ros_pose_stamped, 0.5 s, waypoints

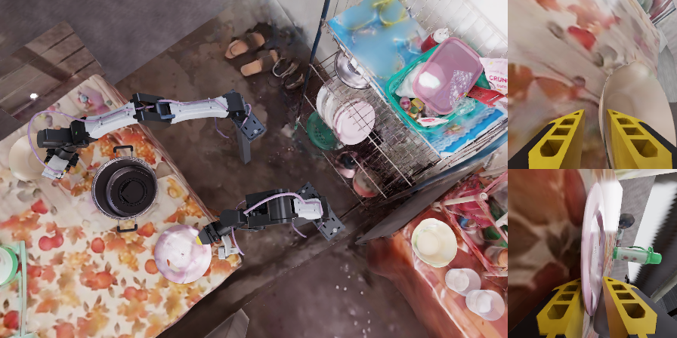R -398 -56 352, -93 16 -33, -33 2 94, 21. L -657 468 385, -76 5 -64, -41 73 54, 27. Camera -256 -181 1683, 12 16 -98, 79 -61 0
right_pose: {position: {x: -0.3976, y: -0.0563, z: 0.3521}, orientation: {x: 0.538, y: -0.614, z: -0.448, w: 0.364}}
right_gripper: {position: 0.0214}
left_pose: {position: {x: -0.6566, y: 0.4677, z: 0.3851}, orientation: {x: 0.321, y: -0.848, z: -0.176, w: 0.383}}
left_gripper: {position: 0.0270}

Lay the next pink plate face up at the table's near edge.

right_pose: {position: {x: -0.3685, y: -0.0649, z: 0.3509}, orientation: {x: 0.576, y: -0.647, z: -0.390, w: 0.313}}
right_gripper: {position: 0.0246}
left_pose: {position: {x: -0.6424, y: 0.4656, z: 0.4273}, orientation: {x: 0.317, y: -0.838, z: -0.196, w: 0.398}}
left_gripper: {position: 0.0335}
